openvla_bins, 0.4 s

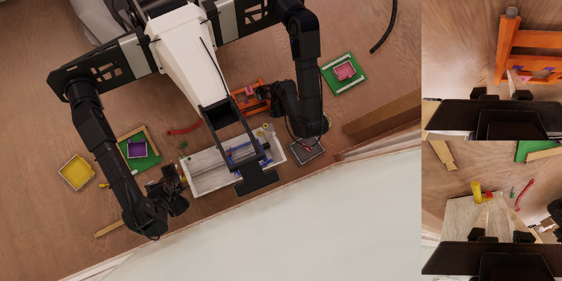R -123 117 1383, 18 -24 95, -36 -92 -17, 35. L 221 -198 1520, -8 -9 99, -94 34 -4, 33. Camera 1494, 0 -15 -99

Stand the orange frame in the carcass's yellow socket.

128 128 128 128 128 128 93 128 127 130 128 127 128 8
